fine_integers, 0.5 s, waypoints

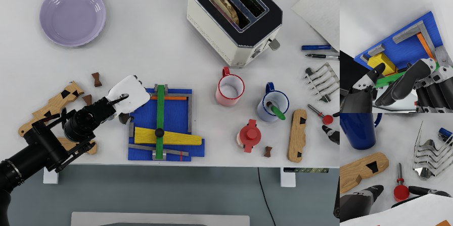R 433 -473 39, 55 57 -61, 75 -66 5, 36, tips -51 104 196, -57 160 213, -54 106 159, -75 108 152, -95 111 146. L 442 59 63, -27 -29 -92, 82 -57 -6, 37, tips 34 107 189, 38 177 197, 42 129 142, 58 138 132, 77 145 123. Camera 166 -37 1260, 22 1 -97, 3 -100 0
43342,-47316,3906,-23260,-10771,-11728,3644,-5066,10373,19648,-5723,15998,21312,-5448,10624,15853,-7500,10764,15155,-9550,11117,14574,44238,5882,6330,26071,13746,-5772,3674,3412,10738,18858,3822,17687,19684,4224,12879,14182,5757,13792,13203,7695,14542,12277

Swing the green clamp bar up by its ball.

34982,-31595,11037,-20225,-17602,-10352,0,-4804,11733,19116,-5594,14331,21044,-5448,10624,15853,-7500,10764,15155,-9550,11117,14574,40095,3772,8388,19948,12134,-6007,4293,3411,10732,18858,3831,17606,19677,4224,12879,14182,5756,13792,13201,7695,14541,12276
